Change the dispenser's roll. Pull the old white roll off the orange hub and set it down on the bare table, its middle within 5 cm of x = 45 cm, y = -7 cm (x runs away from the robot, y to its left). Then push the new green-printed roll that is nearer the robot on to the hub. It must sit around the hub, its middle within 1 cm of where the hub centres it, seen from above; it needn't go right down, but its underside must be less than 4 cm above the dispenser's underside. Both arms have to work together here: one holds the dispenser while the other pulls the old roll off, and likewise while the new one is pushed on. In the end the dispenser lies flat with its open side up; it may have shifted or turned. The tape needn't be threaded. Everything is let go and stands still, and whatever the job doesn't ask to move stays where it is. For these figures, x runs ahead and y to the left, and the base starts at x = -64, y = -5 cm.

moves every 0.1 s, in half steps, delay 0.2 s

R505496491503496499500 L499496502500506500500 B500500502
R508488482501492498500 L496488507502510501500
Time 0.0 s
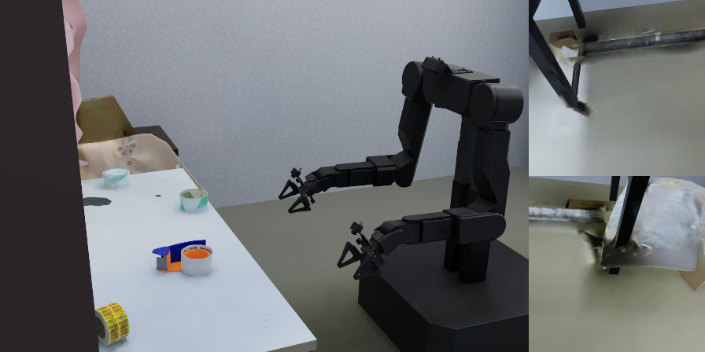C520 R518723781417552481470485594099e628699823 L558723654423553465467513594099e672699684

R516472463503480497500 L495476503503520503500
R524458453508474496500 L492462504503530505500
R527448450509470497500 L494452498500532506500
R527444443508468496500 L488442505501534509500
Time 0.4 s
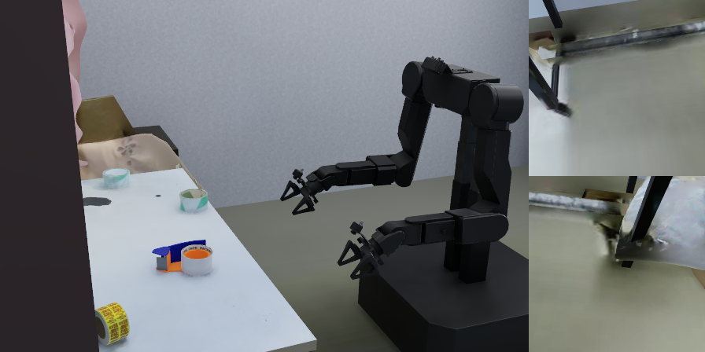C520 R522721774423558474458483589099e627699825 L558723657419555480482509598099e673698679

R512456464504480501500 L485446501497522510500
R508450463501482503500 L483446501497522510500
R520452452506474496500 L484448518504532508500
R510454461504480501500 L487456502498522506500
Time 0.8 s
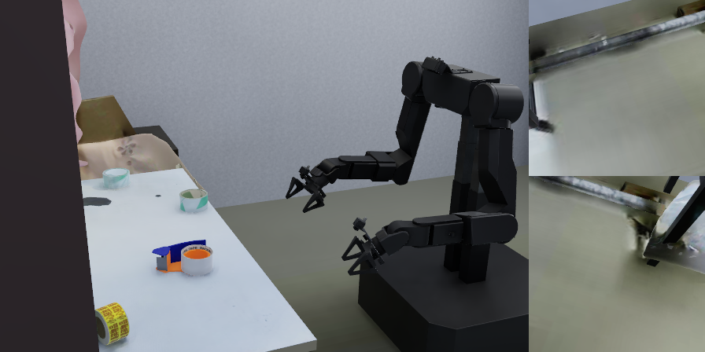C520 R528716766432564465442481579099e624698827 L558717658416554499501505600099e675693669

R506448462503480503500 L487462494498520506500
R519454454508472496500 L490470511503532503500
R510456461504480501500 L492482498500520500500
R509450461504480501500 L490488484501516498500
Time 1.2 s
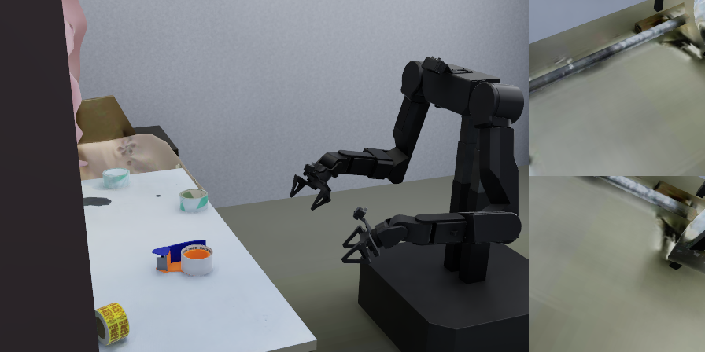C520 R534711757443570457427481566099e619696827 L556708662415549519524504597099e673689662

R524456453508472494500 L495490503507528498500
R510456461502480501500 L493498489503518497500
R506452462501480503500 L490490480501516498500
R524460453508472496500 L496490501505528497500
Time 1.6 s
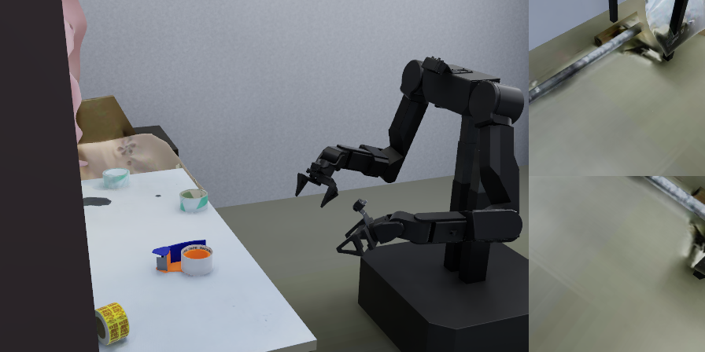C520 R538705750451574453419481555099e613695826 L555703663418548532538503593099e670685655

R512462462504480499500 L492496491503518497500
R509454459503480499500 L489492482503516499500
R527458448506472494500 L494490498505528497500
R514462456503480499500 L491496489503516497500
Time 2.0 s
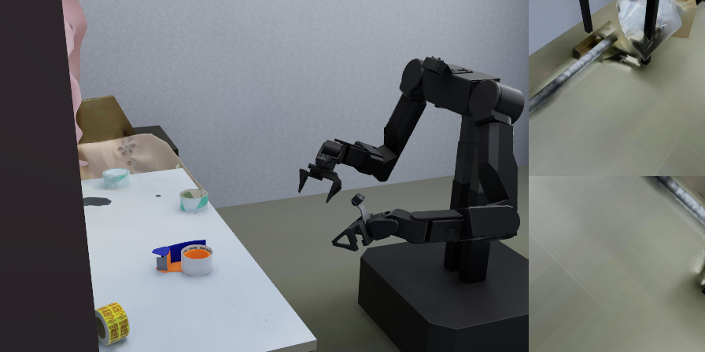C520 R543700743464578450409483539099e604692823 L555698665425545549556502583099e664678648

R513460454501480498500e442470490 L487488481503514499500
R532462441505472491500e429460485 L495488496505528497500
R515470461508480501500 L491496489506516496500
R502468469507482498500 L483484482505514497500
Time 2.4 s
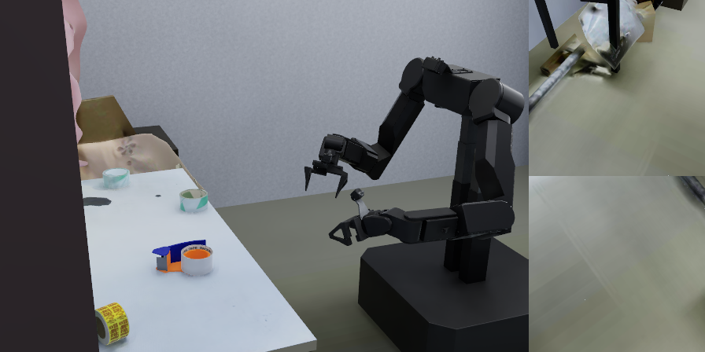C520 R550692732477581447403486520099e596687820 L555694667437544565572501569099e657672643

R523476461511474491500e432450484 L496486494505526497500
R511474459506482496500e432446495 L489496488504516495500
R507468466508480501500 L483484488505516497500e451450482
R519476466513474492500 L493488502505528497500e439446488
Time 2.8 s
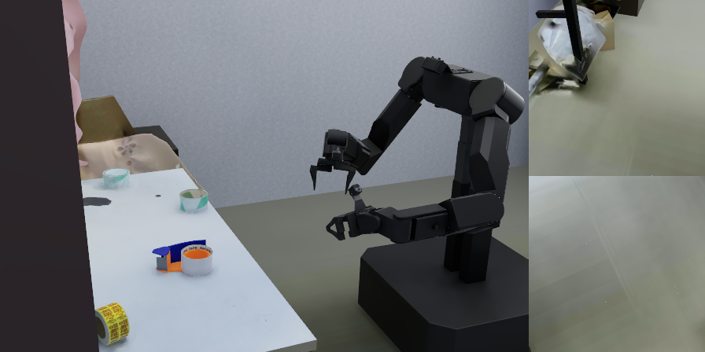C520 R553685723487584447401487505099e584680816 L552688666447541574582501558099e648665640

R516482465508482494500e448448479 L490496491500516494500
R511468453503482497500e442438473 L481474494508512501500
R524472457508476494500 L492486504507522498500
R509476465509482497500 L493484502503520497500e445408482
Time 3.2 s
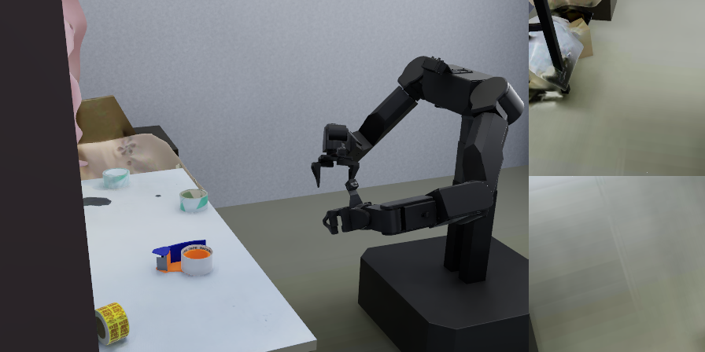C520 R559681717499587450401492489099e574670813 L552685667460537584590501543099e638654637

R513476460504484493500e458444467 L492484487496516499500
R516480463506484496500e459440472 L501496485497514495500
R506482475506488500500 L498502493497510495500
R505486478503492497500 L496502492495508496500
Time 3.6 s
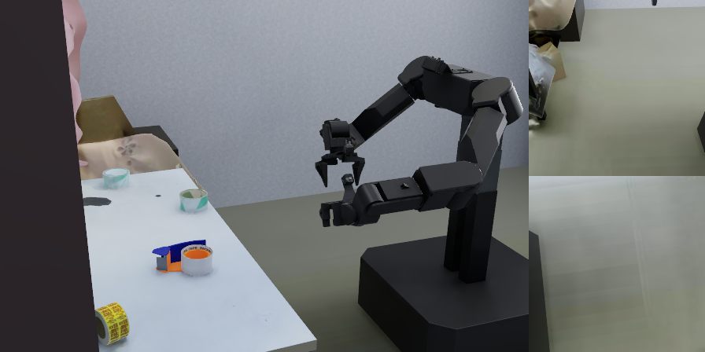C520 R561678712507590456403496476099e566661808 L552680670474533591596499528099e629640635

R510488476501492496500e474454483 L496500494499506497500e471454505
R509488478501492496500e470442488 L494502492e475460506
R497484489505494504500 L495502488495504496500
R494492494504498499500 L495498488498504499500
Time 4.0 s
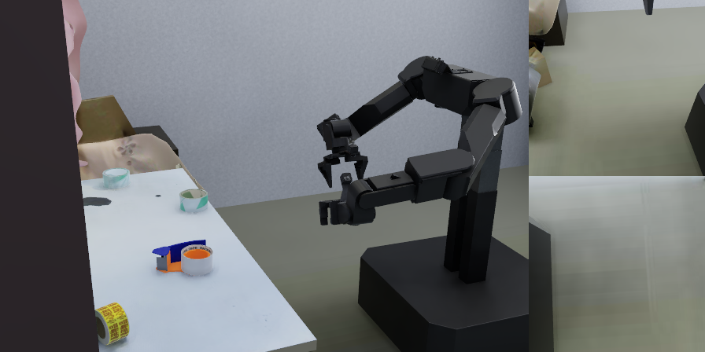C520 R565676708512590458405498469099e562654805 L552679670480534592598499521099e624632635

R501494490503496497500e480452491 L493500489496504499500
R502494488e477442493 L492496493
R488490498505498504500 L489502494
R485496506 L489500501e487488508
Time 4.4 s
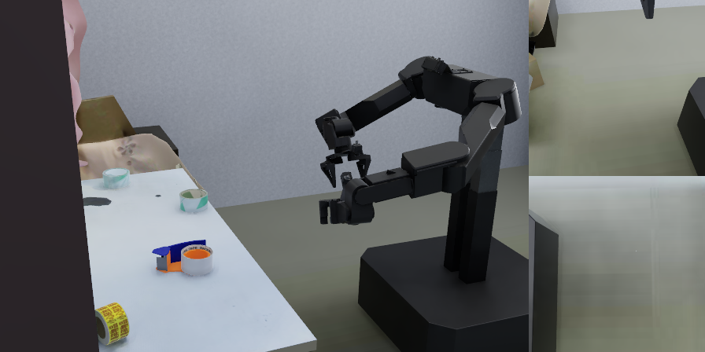C520 R566674706514590460406499465099e559647803 L552679668484534592598499518099e621627636

R488502505 L492502499e487488506
R492502504 L494502494
R492502504 L492500498
R492500504 L495500503
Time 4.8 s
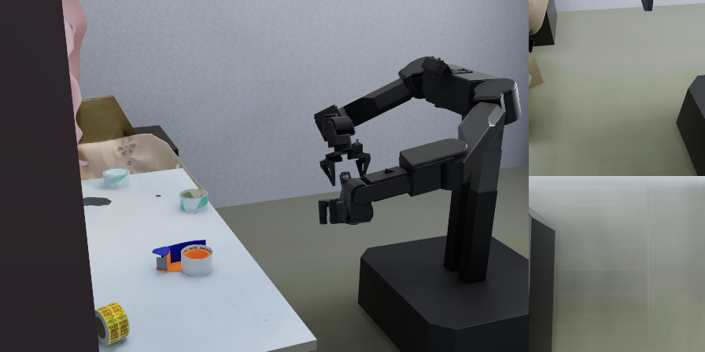C520 R565674706514590460406500465099e557643802 L552679668483534592598499518099e620626637

R495500503 L497500503
hold
hold
B504503499
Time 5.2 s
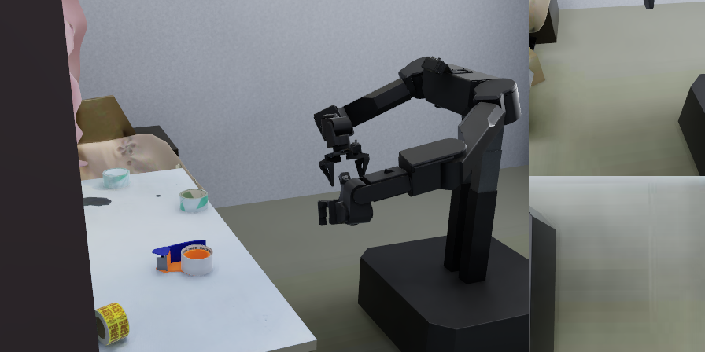C520 R564674706515591460406501466099e557643803 L551679668483535592598499519099e619626637

B508505498
B512508497
B516510497
B517512497
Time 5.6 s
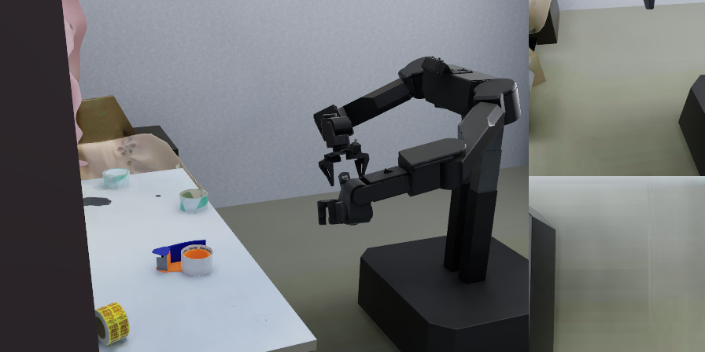C520 R564674705515591460406500466099e556643802 L551679667483534592598499519099e618625636

B517512497
B517512496
B517512496
B517512496
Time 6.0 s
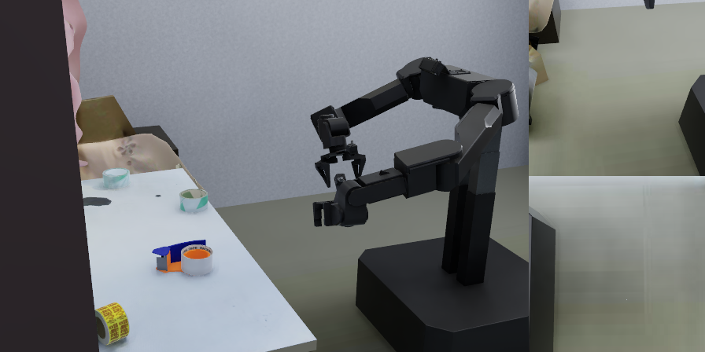C520 R560674702514591460406500467099e554643799 L547679664483534592598499518099e615625633

B517512496
B517512496
B517512496
B517512496
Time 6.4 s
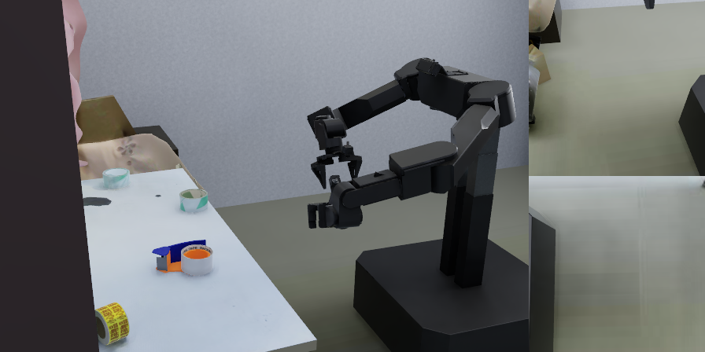C520 R557674699514591460405500467099e551643796 L543679661484534593598499517099e611625629

B517512496
B517512496
B517512496
B517512497
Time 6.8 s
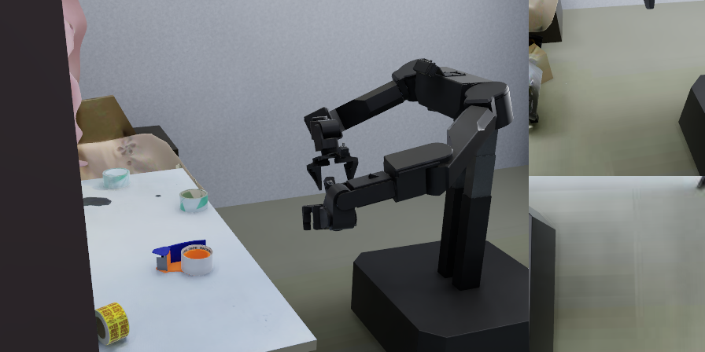C520 R553674696514591460405500468099e548643793 L539679658485534593599499517099e607625626

B517512496
B516512496
B516512496
B516512496
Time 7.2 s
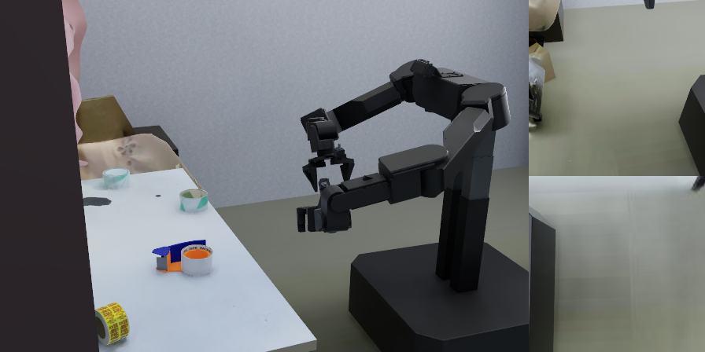C520 R550674693513591460405500469099e546643790 L536679655485534593599499516099e603625623

B517512496
B517512497
B517512497
B517512496
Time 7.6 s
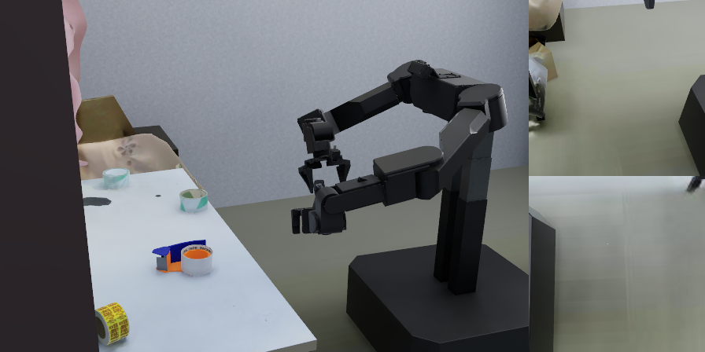C520 R546674690513591460405500470099e543643787 L532679652486534593599499515099e599625619

B517512496
B517512496
B517512496
B517512496
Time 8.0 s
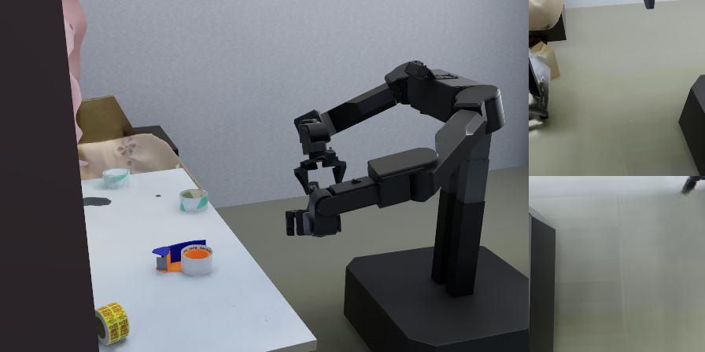C520 R543674687513591460405500470099e540643784 L528679649487534593599499514099e595625616

B517512496
B517512496
B517512496
B517511496
